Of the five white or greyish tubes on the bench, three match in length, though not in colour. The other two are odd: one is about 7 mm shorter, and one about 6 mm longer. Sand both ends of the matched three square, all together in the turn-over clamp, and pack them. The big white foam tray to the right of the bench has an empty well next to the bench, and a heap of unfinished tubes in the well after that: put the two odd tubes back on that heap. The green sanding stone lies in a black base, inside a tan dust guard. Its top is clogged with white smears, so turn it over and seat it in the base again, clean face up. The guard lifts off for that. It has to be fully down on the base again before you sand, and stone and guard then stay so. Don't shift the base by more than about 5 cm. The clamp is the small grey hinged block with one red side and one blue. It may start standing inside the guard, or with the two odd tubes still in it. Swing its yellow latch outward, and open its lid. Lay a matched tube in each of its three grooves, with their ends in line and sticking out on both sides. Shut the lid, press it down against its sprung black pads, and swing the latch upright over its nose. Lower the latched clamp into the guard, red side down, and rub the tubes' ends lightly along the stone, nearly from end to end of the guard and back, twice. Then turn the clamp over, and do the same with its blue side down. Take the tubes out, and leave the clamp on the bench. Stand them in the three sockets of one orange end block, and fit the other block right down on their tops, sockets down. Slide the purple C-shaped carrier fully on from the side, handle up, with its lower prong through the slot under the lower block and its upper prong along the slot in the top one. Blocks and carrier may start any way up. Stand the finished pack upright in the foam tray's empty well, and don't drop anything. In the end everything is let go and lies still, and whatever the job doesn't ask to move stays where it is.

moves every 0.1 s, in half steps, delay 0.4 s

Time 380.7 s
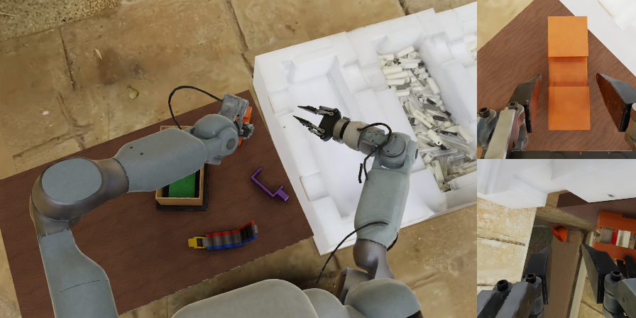C573 R542801376423539552458531415029e570767251 L504801370518587546593500463052e427690289

R500504466530486476500 L498488499
R498504466530486478500e557486450 L499488498
R496506465527484479500e569482450 L499490498
R498512460526482475500 L498490499
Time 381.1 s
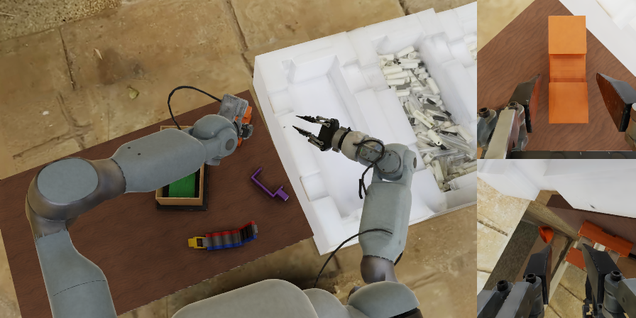C573 R542802369425540552474555420029e577767241 L503800369518587546593500464052e426689289

R494506463528484475500 L498490499
R494502463528484477500e598458458 L496488499
R498504460528482477500e617444466 L496490499
R496510457526482475500 L498490499
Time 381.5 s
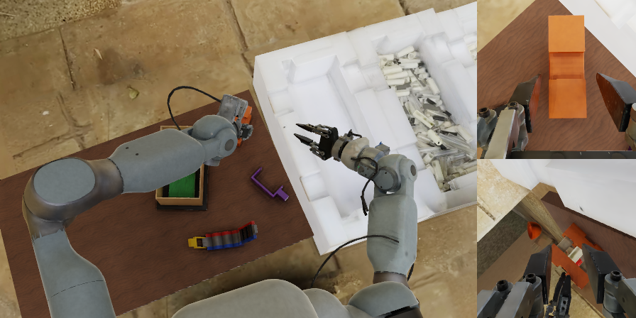C573 R542803364426541553490572431029e585764234 L503799368518587546593500463052e425688288

R490512457524482476500 L498490499
R491504460526482476500e555460477 L498490499
R495502461528484477500e554458479 L498490499
R493504460528484477500 L498492499
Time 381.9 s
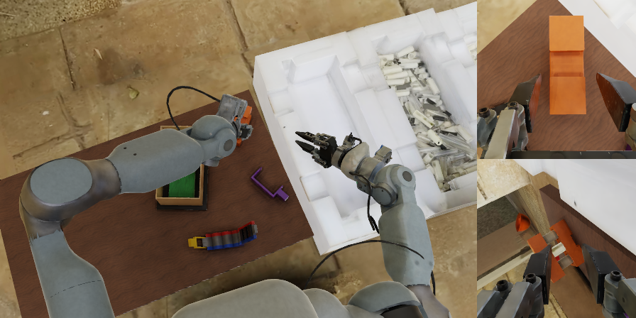C573 R542804357428543554513586450029e601756226 L503797368518587546593500464052e424687288

R493504460526482476500 L498492499
R496500465525482478500e554452493 L498492499
R496498465526484476500e566442501 L498490499
R496504459526482475500 L498490499
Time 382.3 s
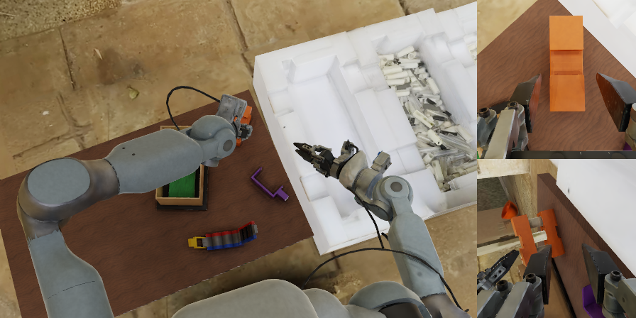C573 R541805351429544555531590468029e610750222 L503796367518587546593500464052e424686288

R488500457525482478500 L498492499
R494500463525482478500e541452502 L498494499
R494498463526482476500e543452504 L498492499
R495502461525482474500 L498492501
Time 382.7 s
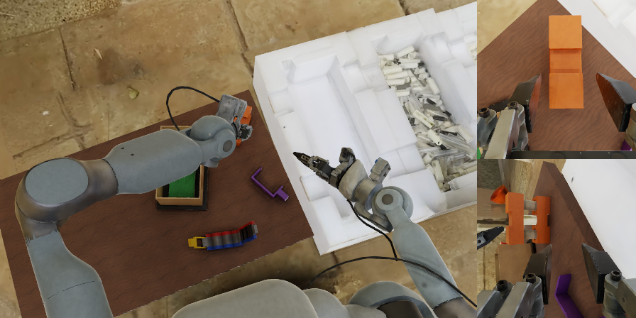C573 R541805344431546556552585494029e620740221 L503795367518587546593500464052e423686288

R489500459523482478500 L498492501
R493496462525482478500 L498494501
R494498463526482476500 L498494501
R493500460526482476500 L498494501
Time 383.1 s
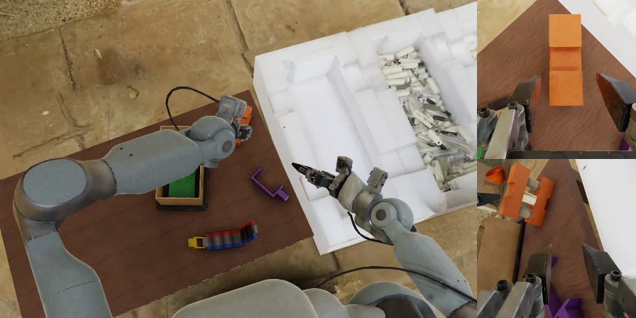C573 R541805338432547557564575514029e626733220 L502795366518587546593500463052e423685288

R491498462523480478500 L498494501
R491500460523480478500 L499494502
R494498463526482476500 L499494502
R495504461524482476500 L499494502
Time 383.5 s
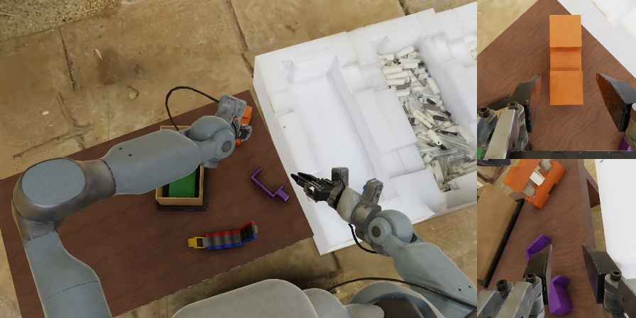C573 R540806332434548558573558535029e630728218 L502794366518587546593500463052e422685287

R493508462523482478500 L498494501
R494512465521482479500e503490490 L498494501
R495516467518486480500
R497512476515490486500
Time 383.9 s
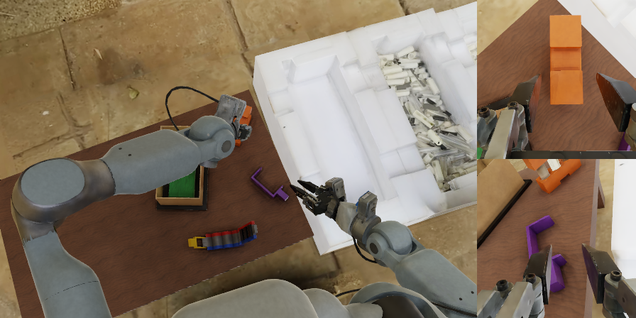C573 R540806325435549558576536554029e633723217 L502794366518587546593500464052e422685287

R494510477509492490500
R496510484509492492500
R496508486508494494500
R500510487506494493500
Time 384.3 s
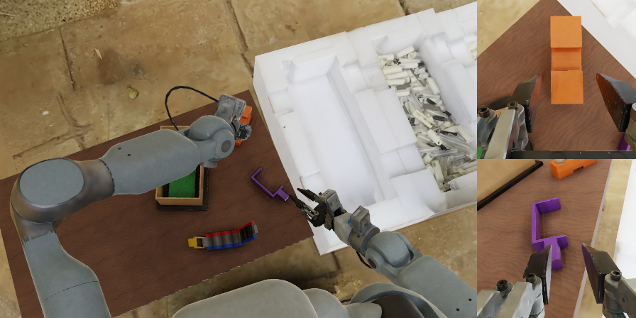C573 R539809319437550559573513567029e633720215 L502793366518587546593500464052e422684287

R500508487506494493500
R500510487506496493500
R500510487504496493500
R498506491
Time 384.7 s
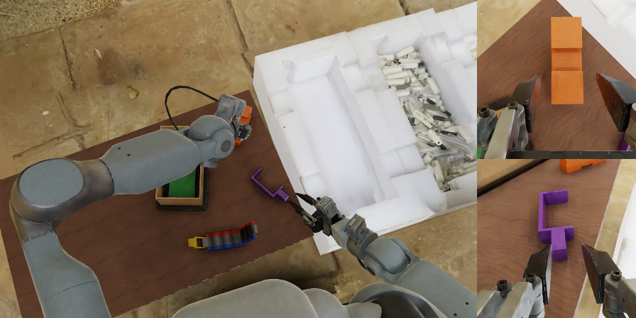C573 R539810317437550559570506571029e634720215 L502793366518587546593500464052e422684287

R498502493
R497500495
R497500495
R497500495
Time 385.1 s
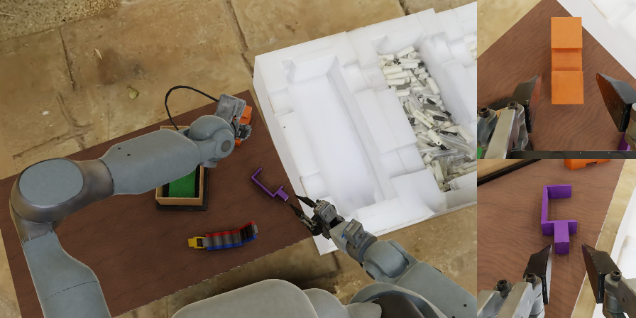C573 R539812315437551559568500573029e634720215 L502793366518587546593500464052e422684287

R499502496
R499502496
R499500496
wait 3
R489510507
R481516515
R477518520
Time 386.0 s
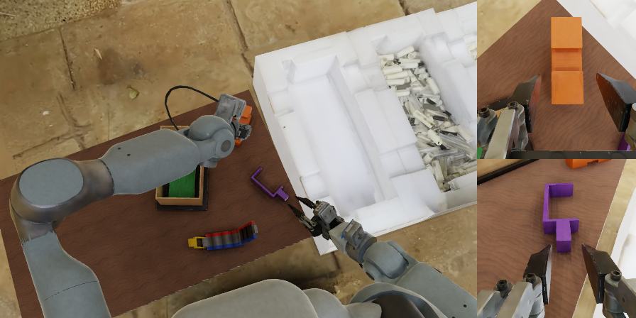C573 R539812315437551559568500573029e633721215 L502793366518587546593500464052e422684287

R481514515
R486512512
R489510509
R491510510
R489508507
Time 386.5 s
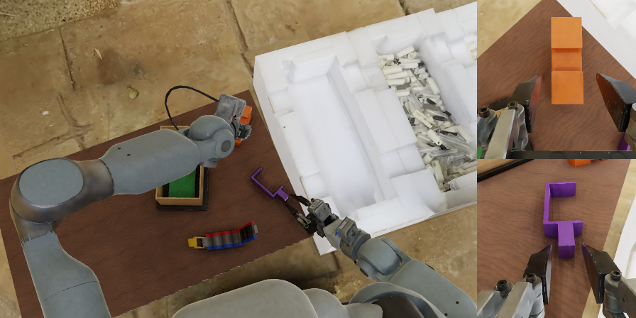C573 R535815317437551559568499573029e631724217 L502793366518587546593500464052e422684287

R491508508
R489508507
R492506506
R495502503
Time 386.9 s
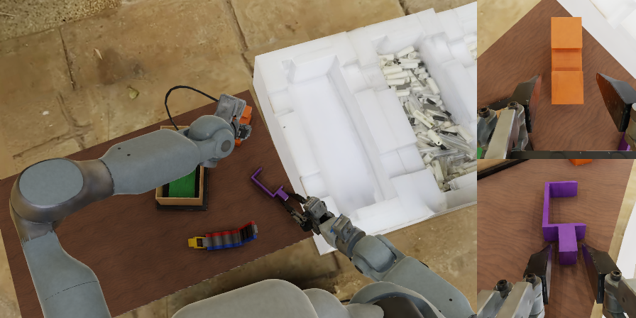C573 R533816319437551559568499573029e630728218 L502793366518587546593500464052e422684287

hold
hold
hold
R500502500499500502471
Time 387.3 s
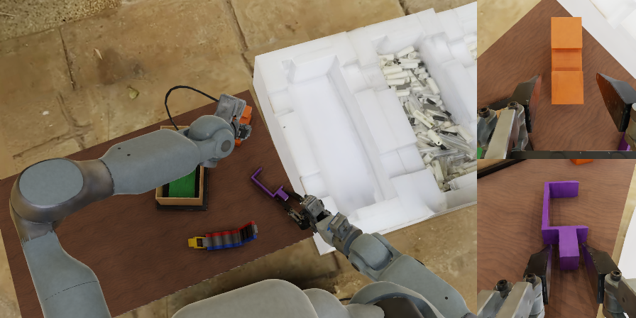C573 R532817320437551559568499573029e629729218 L502793366518587546593500464052e422684287

R500502500499500502471
R500500500502500501481
R499500502502500501486
R499500502500500500486
R500500500500502500486
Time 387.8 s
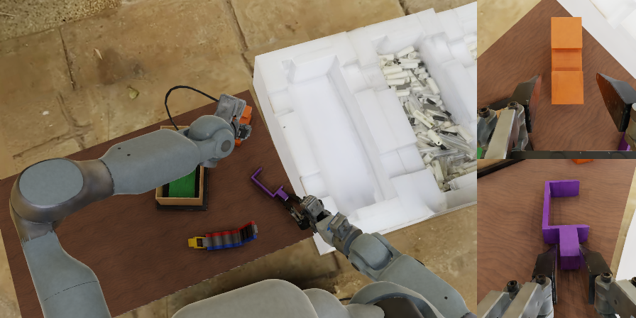C573 R532818320437551558568500573016e629729218 L502793366518587546593500464052e422684287

R500498500
hold
hold
hold
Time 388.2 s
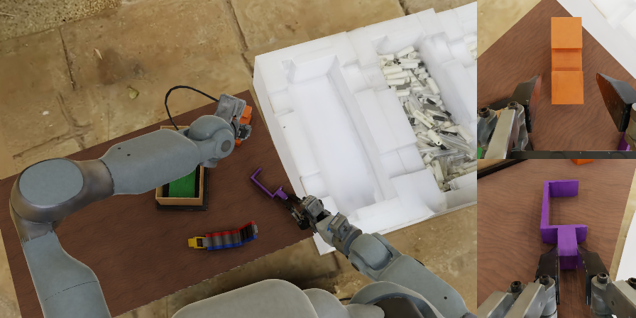C573 R532818320437551559568499573016e628730218 L502793366518587546593500464052e422684287

hold
R500470500 L485496500
R500440500 L468490501
R499424502 L462488501
R498422501501496498490 L465490500
R500424500501494496490 L467492498
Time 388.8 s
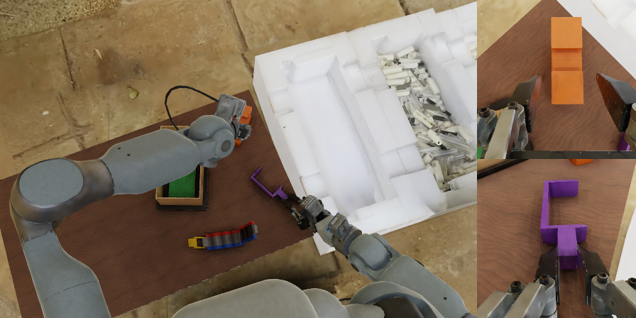C573 R532817320437551559569500573016e629729218 L502793366518587546593500464052e421684287

R499420502504494495490e521456498 L466492500
R501424498502494492490e520454498 L466492500
R500422500501490490490 L467492498
R499424502502490488490 L466492500
